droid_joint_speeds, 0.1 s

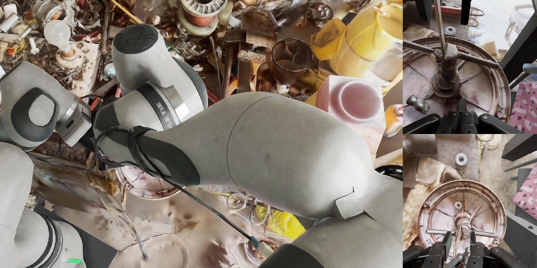R joints 30 24 30 -113 -12 130 141, 313 201 138, -7 -4 -100, -97 -25 8, 30. L joints -73 -44 118 -169 13 159 100, 269 248 35, 3 -71 -70, -95 -23 19, 0. Camera 46 -60 1013, 35 19 -92, 48 -88 0

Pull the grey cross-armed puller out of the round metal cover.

[0.00, 0.00, 0.00, -0.01, 0.00, 0.01, 0.00, 0.66, 0.02, -0.01, 0.00, 0.00, 0.06, -0.01, -0.03, 0.99]
